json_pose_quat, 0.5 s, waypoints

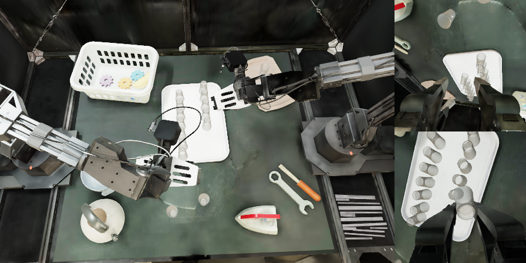R 101 -103 163, 37 33 -87, 35 -92 -20, 26. L -102 26 180, 37 -35 -86, 28 93 -25, 51. Camera -295 -3 842, 41 -2 -91, -5 -100 0
{"right": {"position": [0.101, -0.103, 0.163], "rotation": [0.140, -0.955, -0.151, -0.214], "gripper": 0.026}, "left": {"position": [-0.102, 0.026, 0.180], "rotation": [0.212, 0.111, 0.958, -0.157], "gripper": 0.051}}

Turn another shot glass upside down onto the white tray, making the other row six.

{"right": {"position": [0.060, -0.067, 0.119], "rotation": [0.043, -0.990, -0.051, -0.126], "gripper": 0.020}, "left": {"position": [-0.187, -0.011, 0.124], "rotation": [0.227, 0.125, 0.965, -0.037], "gripper": 0.052}}
